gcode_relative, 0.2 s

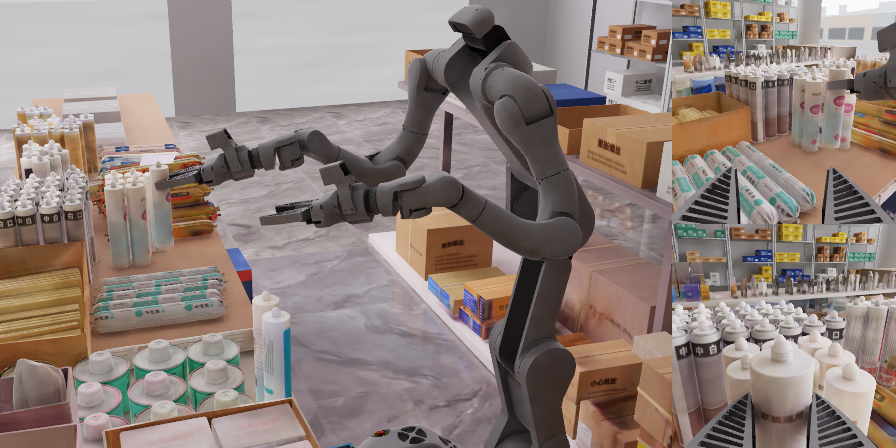R 748 -281 214, 91 -31 -26, -33 -95 0, 45. L 539 75 223, 74 -62 -26, -64 -77 0, 70. Base. Camera 916 1750 825, -28 -90 -34, -95 30 0

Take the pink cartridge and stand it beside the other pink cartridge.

T1 G91 G1 X0.0 Y0.0 Z0.0 A0.0 B0.0 C0.0 S34.3
T2 G91 G1 X-1.0 Y-1.1 Z0.3 A0.0 B0.0 C-0.2 S71.2
